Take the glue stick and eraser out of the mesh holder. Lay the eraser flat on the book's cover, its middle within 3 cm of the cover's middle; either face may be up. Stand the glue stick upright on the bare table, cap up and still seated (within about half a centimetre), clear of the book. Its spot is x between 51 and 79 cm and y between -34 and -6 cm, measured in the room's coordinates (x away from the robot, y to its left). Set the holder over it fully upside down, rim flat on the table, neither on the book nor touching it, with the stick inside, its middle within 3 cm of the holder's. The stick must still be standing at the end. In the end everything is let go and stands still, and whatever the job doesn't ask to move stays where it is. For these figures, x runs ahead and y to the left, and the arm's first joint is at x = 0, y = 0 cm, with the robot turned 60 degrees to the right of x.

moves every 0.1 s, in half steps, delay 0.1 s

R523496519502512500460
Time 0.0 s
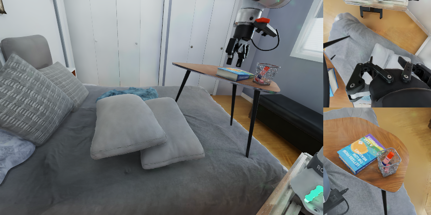C527 R582533428489598484421482441088e644448333

R546492537504524500460
R561488549504532500460
R573484558506538498461
R578482562508540498471
R572480560508538498480
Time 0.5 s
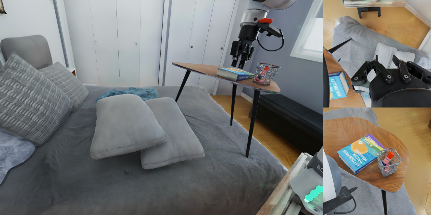C527 R590532434487598486413482453051e645448333

R572478560508538498490
R574478562508540496500
R570478560508538496500
R572480564506540496500
R574480566506542496500
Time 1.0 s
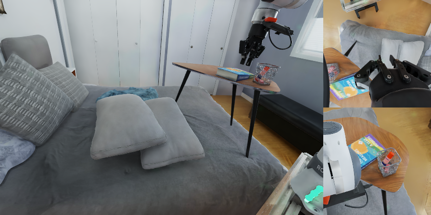C527 R603530443485599493405483474036e646448333

R570482566506538496500
R574484568506538496500
R574484570506540496500
R572486568506538496500
R574484570506540496500
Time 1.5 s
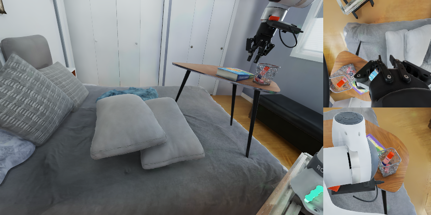C527 R616527453484599500401484497036e646448335

R576484572506542494500
R572484568504538494500
R574484570504540494500
R578484572504540496500
R574484568506538496500
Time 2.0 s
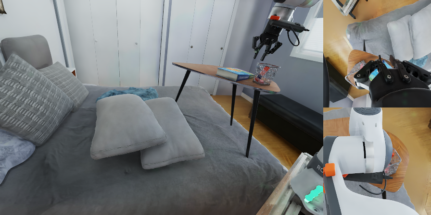C527 R629525463486599506403485520036e645448340

R576484570506540496500
R578484572506542496500
R574484568504538496500
R576484570504540496500
R578484572504540496500
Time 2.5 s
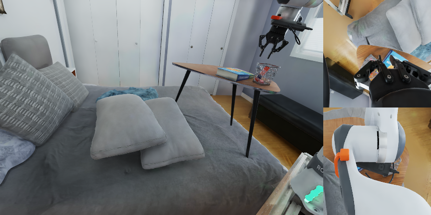C527 R642523473489599512411485542036e644449345

R572484568504538496500
R574484570504540496500
R576482574504542496500
R572484570506540498500
R572484570506538498500
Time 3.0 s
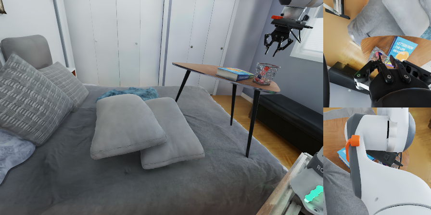C527 R655520483494598516423485562036e643451353

R566488564504534498500
R558488561504532500500
R547488553504528500500
R531490542502520500500
R520502533502514502500
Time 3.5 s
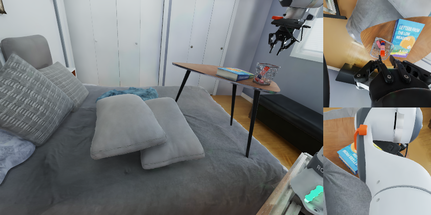C527 R666519492499598519436485575036e643453361

R511510523502510502500
R511516519502508502500
R511516517502506502500
R509516516502506502500
R509518514502506502500
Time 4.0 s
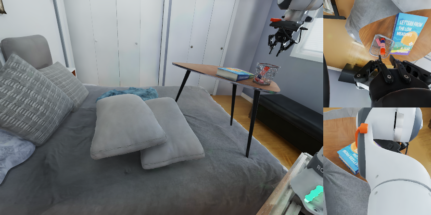C527 R668521494501598519439485578036e642454364

R509518514502506502500
R507514510502506504500
R504510508502506504500
R504504506502504504500
R502502506
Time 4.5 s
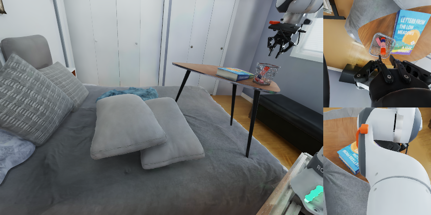C527 R669524496501598519440485579036e642455365

R502500504
R502500504
R502502504
hold
hold
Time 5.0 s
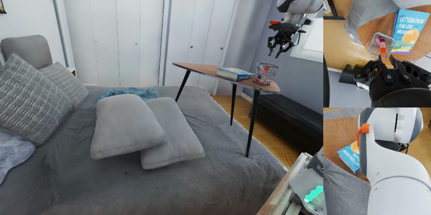C527 R670524496500598520441484579036e642455365

hold
hold
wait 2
R498528500500502500500
R496556502502504500500
R494558500
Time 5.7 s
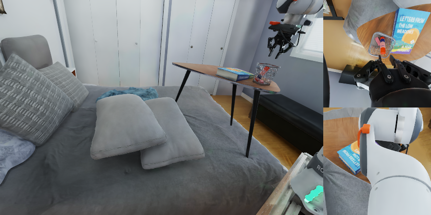C527 R670525496500598521442483580036e642455366

R492564502
R488556505500502500500
R488542507
R488536507
R488532507
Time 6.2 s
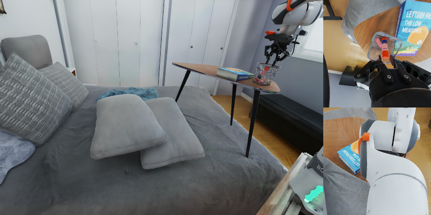C527 R670537497501598521443483581036e642456368

R488524507
R490522505
R490520503
R492518500
R492518500
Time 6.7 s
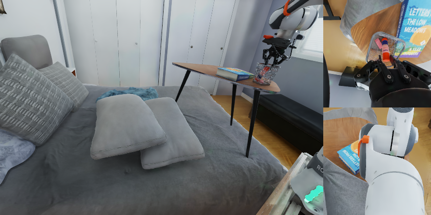C527 R669542498501598521444483581036e641456369

R492518500
R492520500
R490514501
R490508501
R490504503
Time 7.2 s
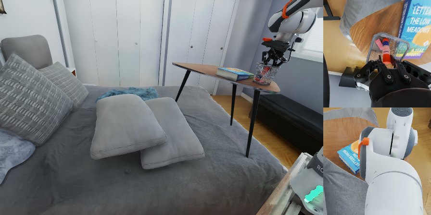C527 R670545498501598521444483581036e641457370

R492500502
R492500502
R492500500
R494500500
hold
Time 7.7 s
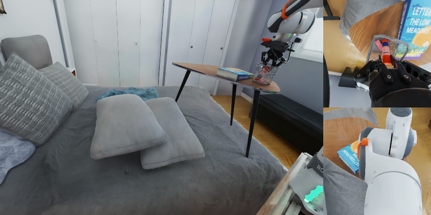C527 R669545498501598521444483581036e641457370

hold
hold
hold
R502500500500500500464
R502500500500500500464
R502498500500500500467
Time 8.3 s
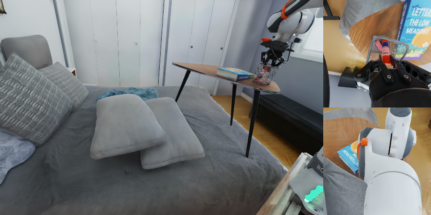C527 R668545498500598521444483581030e641457370

R502500498500500500472
R502500498500500500472
R502500498500500500472
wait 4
R494478492506498492490
R485456487509494481490
R483422483515482477490
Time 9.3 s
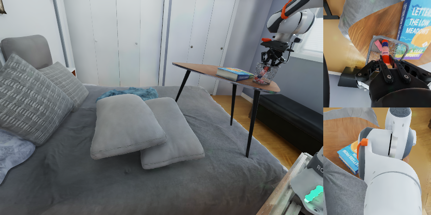C527 R668545499502598522442483580027e641456369

R483396479519472477490
R503378484519464487490
R525374489518456495490
R546376497514452501490
R554380507510448507490
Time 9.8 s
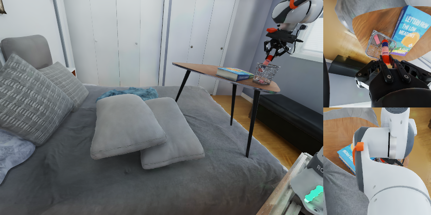C527 R668526498505594535426480564027e643452359

R559406523510448503490
R560428537512448497490
R553460549514448491490
R547486557513448489490
R536504562513448487490
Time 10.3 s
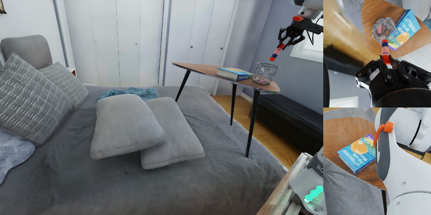C527 R679511501491589545410474534027e646452358

R530510562515448487490
R517516559517448487490
R509518558519448487490
R501526552519448487490
R497530550521448487490
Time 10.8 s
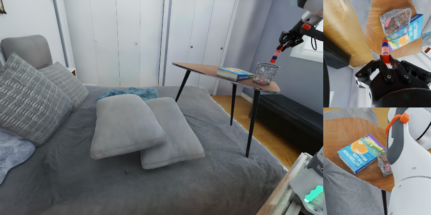C527 R683515509481584550402478499027e647455366

R495536544521448489490
R494542538521448489490
R496546532521450491490
R498548526521448491490
R501552516522448493490
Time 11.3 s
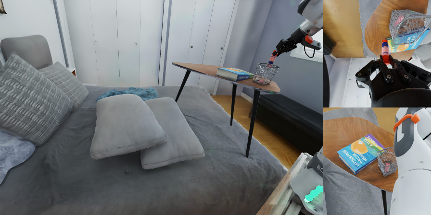C527 R682523513469579553407487466027e649458372

R504554508522446495490
R514554497522446495490
R522552493522448497490
R516532497516462499490
R506530506510474499490
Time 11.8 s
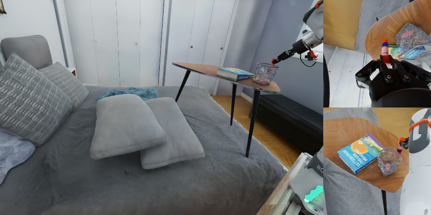C527 R686535511457573552421498438027e653462376

R495526512504484502490
R487526515502488502490
R487526515502490502490
R491520513502492502490
R495516510500494502490
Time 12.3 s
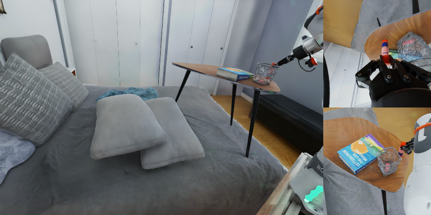C527 R687542511453572551426500432027e655464379

R495514510
R495512510
R495514512
R495514512
R495510510
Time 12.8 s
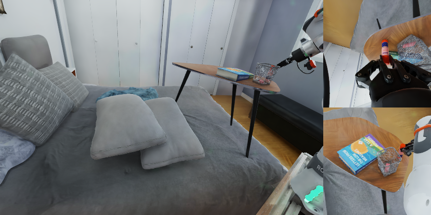C527 R687545511453572550427500431027e656465380

R495506510
R495506510
R495506510
R495506510
R495506510
R495506510
R496506508
R498506506
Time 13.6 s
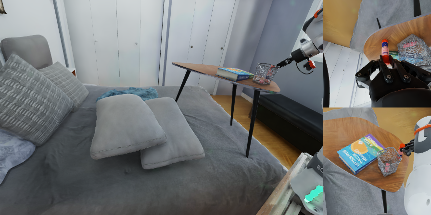C527 R686545512452572551428500431027e656465381

R500506504
R500506500
R502506498
R502506496
R502506496
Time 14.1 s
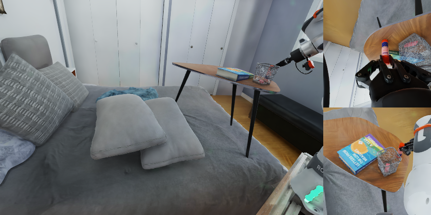C527 R686545513452571551428501431027e656466382

R502506496498500502521
R502506496498500502521
R502506496498500502521
R500500496500500500513
R500490498
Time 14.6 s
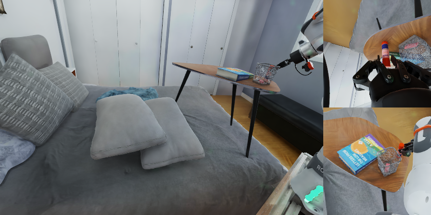C527 R686548513452572550428499431046e657466382

R500482498
R498482498
R498486494
R498492494
R498496492
